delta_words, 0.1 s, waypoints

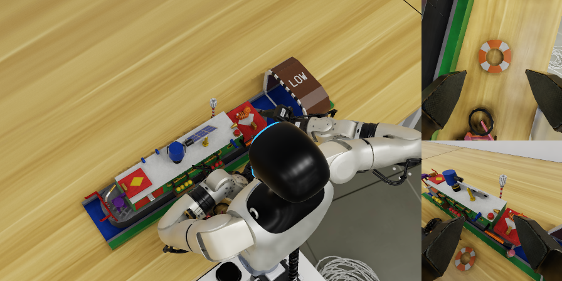R 121 1373 770, -85 42 31, 34 -1 94, 63. L 103 1502 666, 31 86 40, 79 0 -61, 73. Camera 1554, 0 88 47, 100 0 0

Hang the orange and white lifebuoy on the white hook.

R right 0 tipaway 0 close 1 L right 7 down 11 away 9 tipaway 0 open 1
